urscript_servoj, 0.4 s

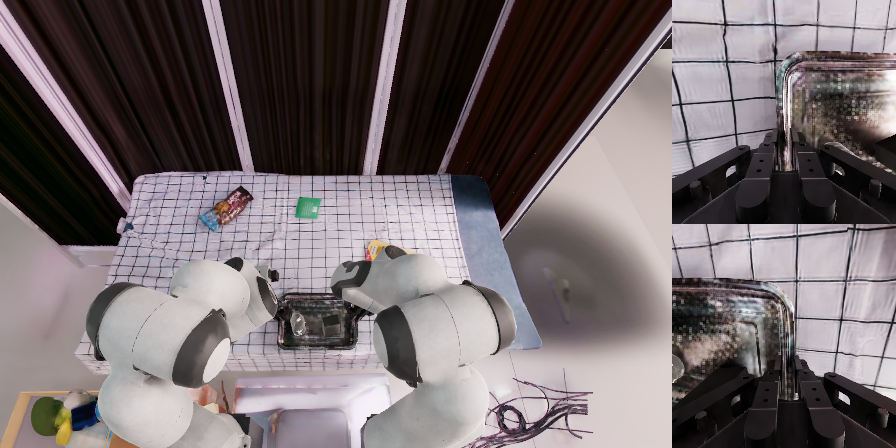R joints 17 5 -4 -156 36 150 -66, 344 -143 46, -16 26 -95, 0 -96 -26, 10. L joints -27 5 3 -158 -53 160 -17, 344 101 42, -3 -28 -96, -1 -96 28, 10. Camera -90 -43 1237, 55 -3 -84, -1 -100 3
servoj([0.2947, 0.0799, -0.0660, -2.7279, 0.6227, 2.6186, -1.1561]) # right
rq_move(225) # right
servoj([-0.4650, 0.0865, 0.0604, -2.7634, -0.9335, 2.7977, -0.2896]) # left
rq_move(224) # left

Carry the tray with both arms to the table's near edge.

servoj([0.2969, 0.1430, -0.0516, -2.6871, 0.6533, 2.6470, -1.2012]) # right
rq_move(255) # right
servoj([-0.4712, 0.1296, 0.0416, -2.7514, -1.0317, 2.8651, -0.2464]) # left
rq_move(255) # left
